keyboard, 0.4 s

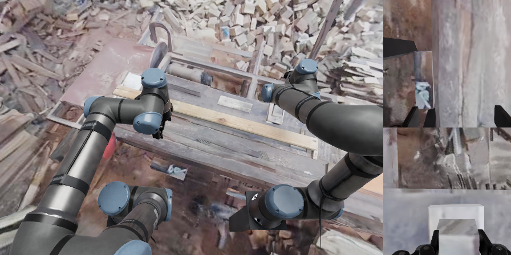R 489 914 668, 4 99 11, 94 0 -33, 48. L -101 786 441, 2 100 0, 34 -1 94, 88. Camera 991, 2 87 50, 100 -2 0

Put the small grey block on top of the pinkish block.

R> z22
